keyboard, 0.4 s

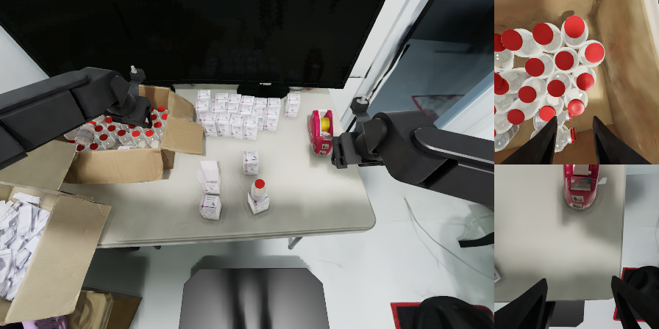R 237 442 266, -1 97 26, 100 -1 8, 65. L -294 479 406, 3 98 20, 98 1 -20, 36. Base. Camera 591, 0 87 49, 100 0 0

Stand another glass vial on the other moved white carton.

R> z2 L> d4 f21 l1 x1
